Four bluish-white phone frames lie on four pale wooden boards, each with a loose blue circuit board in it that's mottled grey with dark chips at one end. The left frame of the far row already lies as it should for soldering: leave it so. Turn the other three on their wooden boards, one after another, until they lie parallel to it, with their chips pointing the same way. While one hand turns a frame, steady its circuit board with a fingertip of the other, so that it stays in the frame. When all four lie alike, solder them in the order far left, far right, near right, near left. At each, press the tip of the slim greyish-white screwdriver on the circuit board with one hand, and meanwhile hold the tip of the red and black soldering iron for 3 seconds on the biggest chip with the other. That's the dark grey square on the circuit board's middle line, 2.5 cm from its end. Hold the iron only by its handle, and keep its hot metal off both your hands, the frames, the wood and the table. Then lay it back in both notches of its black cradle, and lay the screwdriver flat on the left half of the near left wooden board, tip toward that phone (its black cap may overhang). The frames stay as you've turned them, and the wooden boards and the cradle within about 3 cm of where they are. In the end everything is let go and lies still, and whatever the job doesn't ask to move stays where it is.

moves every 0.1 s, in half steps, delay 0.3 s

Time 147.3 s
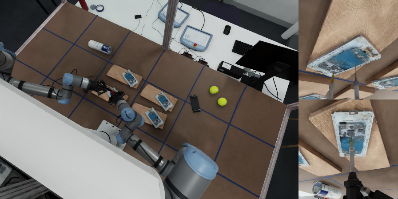C574 R433776338450560563421500438021 L425788349577564499501500600007

R501506497 L496510500
R501506497 L496510500
R501506497 L496510500
R504506498 L496510500
R504508498 L496510500
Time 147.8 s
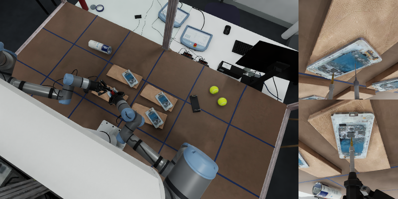C574 R433778338450559563421500438021 L425790349577564499501500600007

R504506498 L496510500
R502506499 L496508500
R502506499 L496508500
R501506497 L496508500
R503506496 L496508500
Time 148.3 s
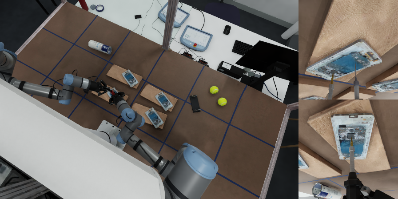C574 R433778338450559563421500438021 L424790349577564499501500600007

R503508496 L496508500
R503506496 L496508500
R504506498 L496508500
R504506498 L496508500
R502506499 L496508500
